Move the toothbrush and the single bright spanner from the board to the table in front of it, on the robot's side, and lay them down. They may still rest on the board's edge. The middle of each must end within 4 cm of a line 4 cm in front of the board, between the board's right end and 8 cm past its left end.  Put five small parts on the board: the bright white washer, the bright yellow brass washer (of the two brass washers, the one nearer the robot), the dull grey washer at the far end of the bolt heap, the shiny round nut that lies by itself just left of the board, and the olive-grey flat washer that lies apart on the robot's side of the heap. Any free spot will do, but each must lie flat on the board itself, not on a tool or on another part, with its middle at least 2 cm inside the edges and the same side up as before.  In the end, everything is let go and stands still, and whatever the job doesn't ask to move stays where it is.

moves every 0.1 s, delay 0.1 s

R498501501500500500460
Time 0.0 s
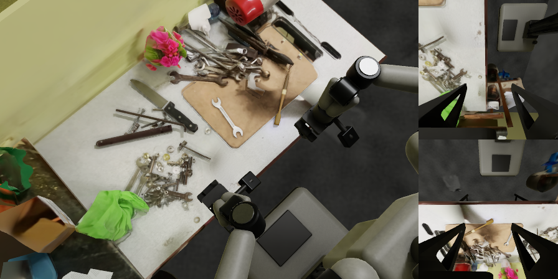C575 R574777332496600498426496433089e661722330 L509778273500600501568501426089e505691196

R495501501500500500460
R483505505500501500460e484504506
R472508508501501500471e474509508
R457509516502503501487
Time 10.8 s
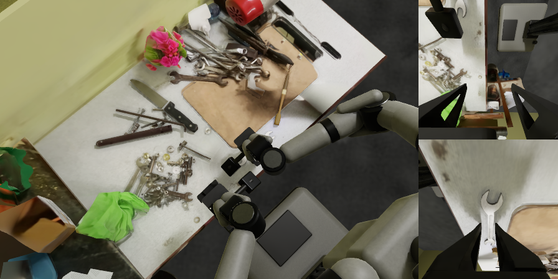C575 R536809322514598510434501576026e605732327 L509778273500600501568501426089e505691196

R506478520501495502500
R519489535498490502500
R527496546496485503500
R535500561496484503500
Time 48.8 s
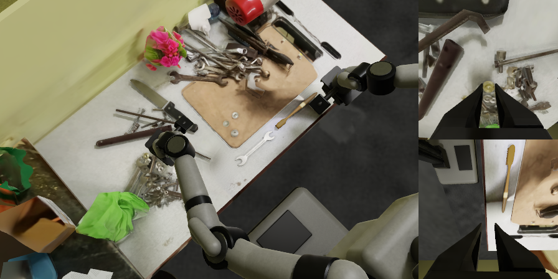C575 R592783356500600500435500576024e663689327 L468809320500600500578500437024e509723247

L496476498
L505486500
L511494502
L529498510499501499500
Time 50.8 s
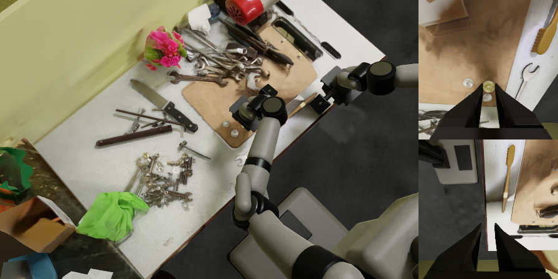C575 R592783356500600500435500576024e663689327 L530808345500600500571500430024e526728266

L500504500
L499502500
hold
hold
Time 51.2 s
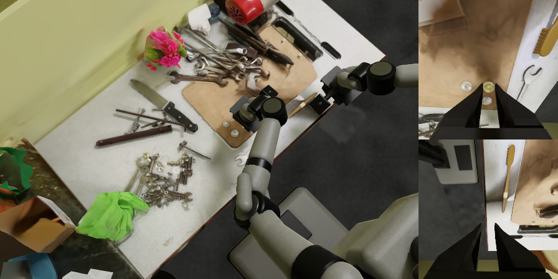C575 R592783356500600500435500576024e663689327 L530809345500600500571500430024e526729266

hold
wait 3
L499500500500500500514
L500500500500500500508
L500498500500500500505
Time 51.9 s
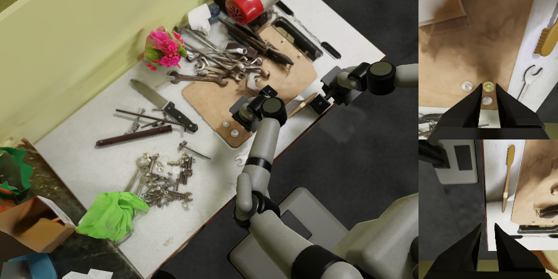C575 R592783356500600500435500576024e663689327 L530809345500600500571500430030e526729266

L500496500
L499488499
L499482499
L490480493499497501495
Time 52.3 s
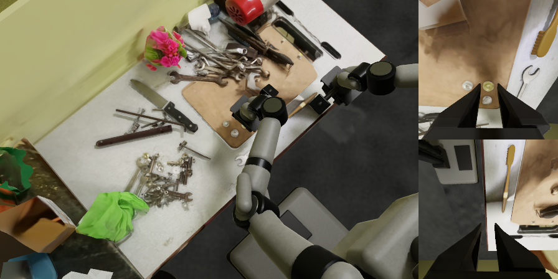C575 R592783356500600500435500576024e663689327 L530807345500600501571500430033e525728265

L483484487499495501495
L467493474498491500492
L454498466498488500492
L442501459498485500492
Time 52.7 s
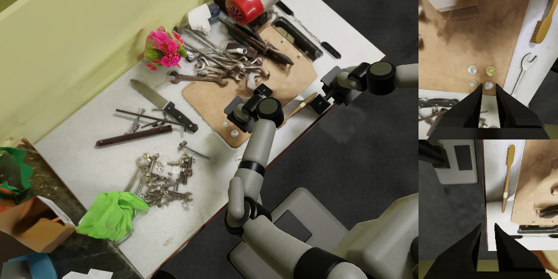C575 R592783356500600500435500576024e663689327 L523802340500600501576501435024e520726261

L440501457499484500492
L441501458499484501492
L443503456499484500493
L445503456499484500495
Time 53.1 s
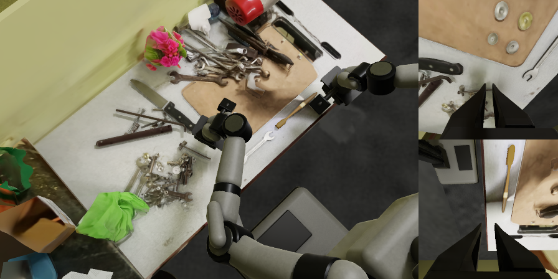C575 R592783356500600500435500576024e663689327 L500801326499600501588501452011e511725248

L444502457499484500500
L454504464499487500500
L463506470499489500500
L480511480499494499500
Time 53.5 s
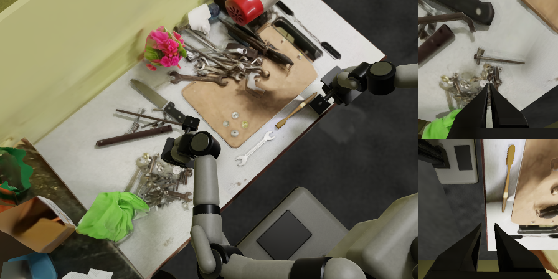C575 R592783356500600500435500576024e663689327 L479801312499600501596502471005e506725238

L491514488499497499500
L498514495
L500513498
L502507501
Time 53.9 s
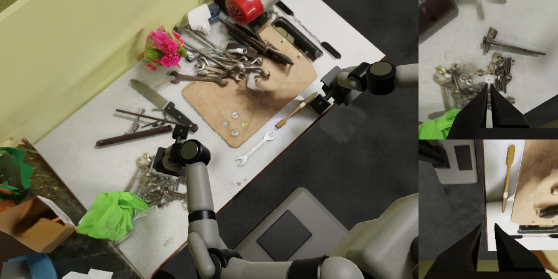C575 R592783356500600500435500576024e663689327 L475806308499600500597501475005e506727237

L502504501
hold
hold
hold
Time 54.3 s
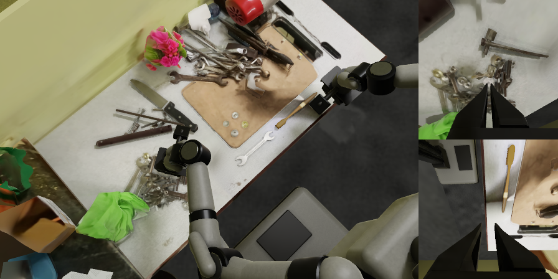C575 R592783356500600500435500576024e663689327 L475807308500600500597500475005e506728237

hold
L500500499
L499501499
L499503499
L499506498
L500507498
L501508499
L501506500
